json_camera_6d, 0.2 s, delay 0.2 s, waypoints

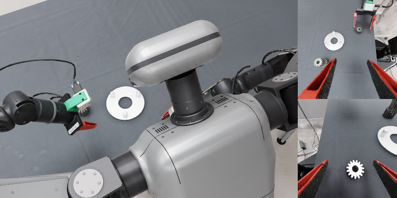R 74 102 1235, -74 53 41, -34 -82 45, 93. L -176 51 1068, 57 12 81, 45 78 -44, 61. Camera 1188, 0 -48 -88
{"right": {"position": [0.074, 0.102, 1.235], "rotation": [-0.579, -0.199, -0.791, -0.338, -0.824, 0.455], "gripper": 0.093}, "left": {"position": [-0.176, 0.051, 1.068], "rotation": [0.686, -0.611, -0.395, 0.447, 0.782, -0.435], "gripper": 0.061}}

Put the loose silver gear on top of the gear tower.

{"right": {"position": [0.069, 0.103, 1.258], "rotation": [-0.590, -0.204, -0.781, -0.332, -0.820, 0.465], "gripper": 0.067}, "left": {"position": [-0.176, 0.052, 1.067], "rotation": [0.685, -0.612, -0.395, 0.447, 0.781, -0.435], "gripper": 0.061}}
